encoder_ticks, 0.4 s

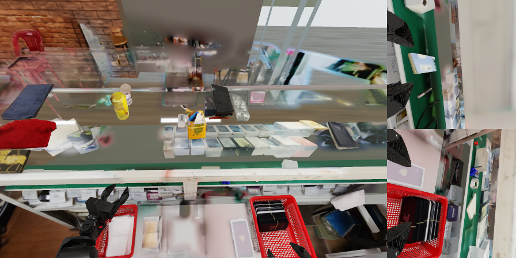R joints 59 -8 -48 -160 -30 45 32, 266 -336 240, 78 21 -59, 26 -97 0, 92. L joints 18 25 22 -117 26 32 -17, 502 386 192, 93 -16 -34, -17 -99 0, 62. Camera 145 4 1130, 62 2 -78, 3 -100 0
2714,1953,1497,224,1708,2563,2408,92,2248,2334,2297,711,2342,2409,1854,62

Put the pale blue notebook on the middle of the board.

2714,1953,1497,224,1708,2563,2408,92,2184,2338,2248,787,2319,2386,1858,62
